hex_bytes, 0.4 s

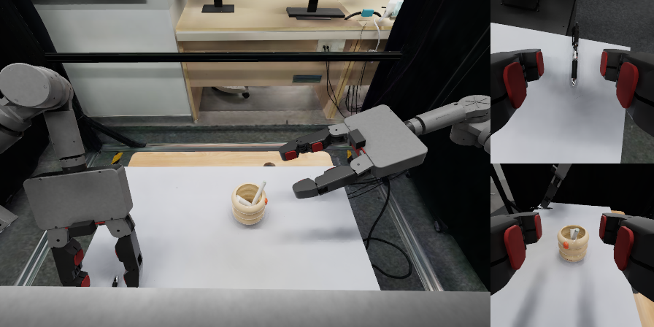R 124 476 386, -93 34 -16, -16 1 99, 106. L -326 616 146, 9 82 -56, -99 0 -15, 106. Base. Camera 671, 0 76 65, 100 0 0

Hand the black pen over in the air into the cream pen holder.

8008008008008008000007E28008328087F880B000800800800
